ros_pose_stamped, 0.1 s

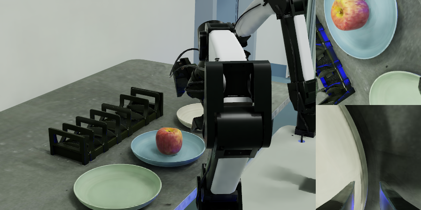R 272 -324 25, 0 59 -81, -3 -81 -59, 20. L 161 140 189, 52 -33 -79, -66 42 -62, 87. Camera -297 998 573, 49 -79 -36, -85 -53 0
right_pose: {position: {x: 0.2718, y: -0.3237, z: 0.0251}, orientation: {x: -0.950, y: 0.016, z: 0.006, w: 0.312}}
right_gripper: {position: 0.0199}
left_pose: {position: {x: 0.1605, y: 0.1403, z: 0.1888}, orientation: {x: -0.455, y: 0.829, z: -0.287, w: 0.156}}
left_gripper: {position: 0.0865}

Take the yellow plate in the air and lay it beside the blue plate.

right_pose: {position: {x: 0.2730, y: -0.3392, z: 0.0508}, orientation: {x: -0.951, y: 0.015, z: 0.004, w: 0.309}}
right_gripper: {position: 0.0416}
left_pose: {position: {x: 0.1605, y: 0.1403, z: 0.1887}, orientation: {x: -0.455, y: 0.829, z: -0.286, w: 0.156}}
left_gripper: {position: 0.0878}
